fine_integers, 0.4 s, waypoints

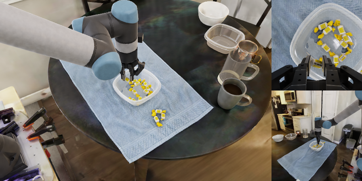R 527 -5 108, 0 0 -100, 70 -71 0, 21. Camera 219 -508 768, 35 51 -79, 82 -57 0
52689,-532,10819,-29042,-11934,48,2124

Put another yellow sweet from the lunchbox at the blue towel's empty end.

57397,11773,9490,-28674,-12911,-47,0
